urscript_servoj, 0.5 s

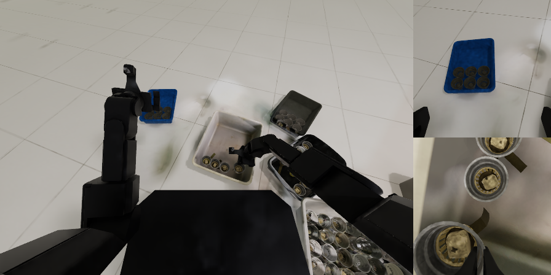R joints -26 21 46 -53 -8 58 36, 458 -153 142, -11 29 -95, 98 -12 -14, 5. L joints 12 -10 1 107 2 0 -62, 609 270 475, 84 10 -53, 3 -99 -14, 99. Torso joints 295. Base. Camera 219 26 833, 50 0 -87, 0 -100 0
servoj([-0.4517, 0.3723, 0.8094, -0.9298, -0.1336, 1.0087, 0.6215]) # right
rq_move(242) # right
servoj([0.2147, -0.1790, 0.0180, 1.8641, 0.0408, -0.0059, -1.0736]) # left
rq_move(2) # left
set_torso([0.295])
set_base([0.000, 0.000, 0.0000])

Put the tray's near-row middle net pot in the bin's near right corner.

servoj([-0.4721, 0.3444, 0.8498, -0.8410, -0.0658, 0.9858, 0.5194]) # right
rq_move(255) # right
rq_move(1) # left
set_base([0.000, 0.000, -0.0002])
